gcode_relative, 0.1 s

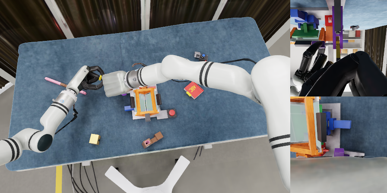R 440 52 89, -1 -27 -96, 0 96 -27, 14, tips -16 99 104, -34 114 132, -30 86 77, -42 86 60, -61 81 54. L 480 115 122, 0 -98 -17, 100 0 1, 7, tips 7 96 104, 32 107 136, 31 83 84, 45 84 67, 61 81 58. Camera 147 10 760, 35 -5 -93, -14 -99 0

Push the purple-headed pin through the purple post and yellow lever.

T1 G91 G1 X2.4 Y0.0 Z0.2 A0.0 B0.0 C0.0 S0.0
T2 G91 G1 X0.0 Y0.0 Z0.0 A0.0 B0.0 C0.0 S0.0
